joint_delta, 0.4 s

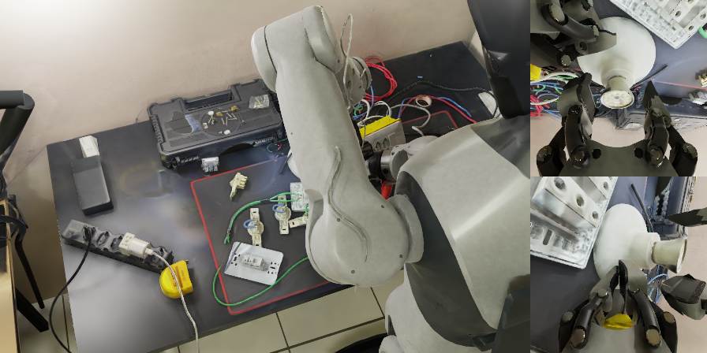R joints -35 -58 -2 -104 -99 -5 38, 397 63 24, 59 58 -56, 60 15 79, 0. L joints -37 -89 59 -93 74 -35 8, 429 95 76, 14 5 -99, -25 97 1, 63. Camera -300 470 1119, 54 -18 -82, -32 -95 0

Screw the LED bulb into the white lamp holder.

R500501500501502497505501 L492502499497500501500501
